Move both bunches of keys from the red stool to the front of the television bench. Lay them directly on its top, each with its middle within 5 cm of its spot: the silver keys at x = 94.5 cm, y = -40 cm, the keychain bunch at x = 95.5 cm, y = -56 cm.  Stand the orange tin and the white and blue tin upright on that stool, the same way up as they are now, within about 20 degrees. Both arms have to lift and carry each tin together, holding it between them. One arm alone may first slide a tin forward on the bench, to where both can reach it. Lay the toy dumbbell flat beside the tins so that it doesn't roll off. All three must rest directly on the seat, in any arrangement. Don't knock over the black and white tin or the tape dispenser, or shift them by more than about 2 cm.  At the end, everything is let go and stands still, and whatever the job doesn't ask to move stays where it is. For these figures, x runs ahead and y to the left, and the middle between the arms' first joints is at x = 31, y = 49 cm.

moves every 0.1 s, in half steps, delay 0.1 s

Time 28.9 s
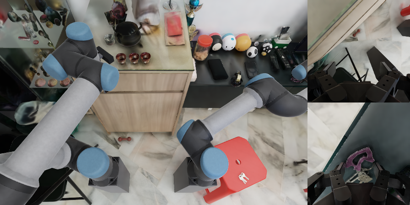C559 R755742444528594520442500582056 L438670369498600498574500433085

hold
R500498500500500500519
R500498500500500500519
R500498500500500500519
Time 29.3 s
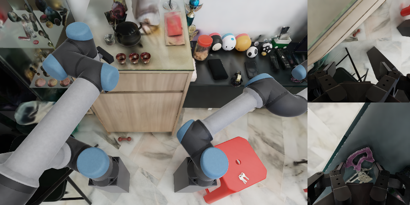C559 R755742444528594520442500582056 L438670369498600498574500433085

R500498500500500500519
R500498500500500500519
R500498500500500500505
hold
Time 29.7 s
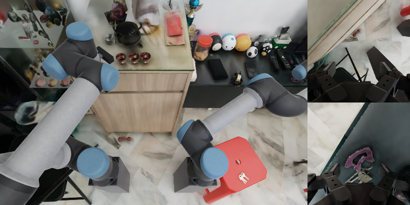C559 R755742444528594520442500582075 L438670369498600498574500433085

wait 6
R500486500
R500474500
R500468500
R500458500
R502452500
